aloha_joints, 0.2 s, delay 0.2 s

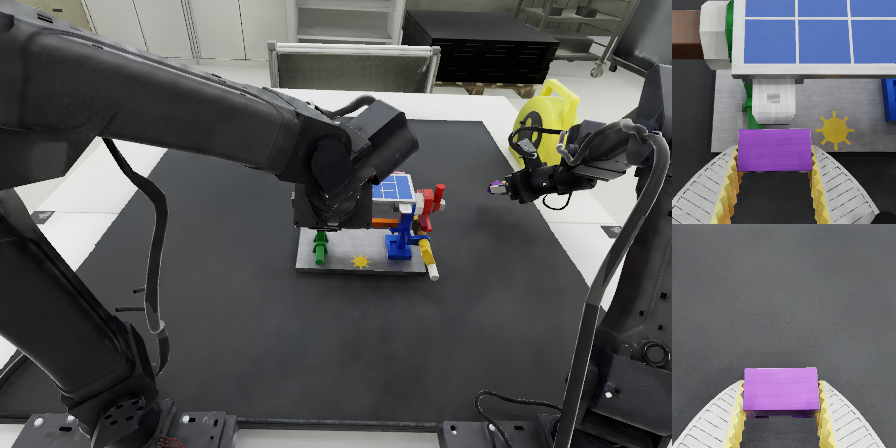R joints -19 133 87 -9 -39 -42, 541 -348 55, 64 43 -63, 56 -83 1, 27. L joints -52 86 58 -36 -33 -48, 275 39 172, 66 0 -75, 1 -100 1, 27. Camera -155 38 522, 76 -1 -65, 2 -100 4
[-0.914, 1.506, 1.018, -0.624, -0.572, -0.834, 0.31, -0.334, 2.323, 1.522, -0.156, -0.675, -0.729, 0.31]

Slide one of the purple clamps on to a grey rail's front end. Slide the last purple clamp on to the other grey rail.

[-0.900, 1.509, 1.015, -0.607, -0.565, -0.812, 0.00, -0.334, 2.323, 1.522, -0.156, -0.675, -0.729, 0.00]
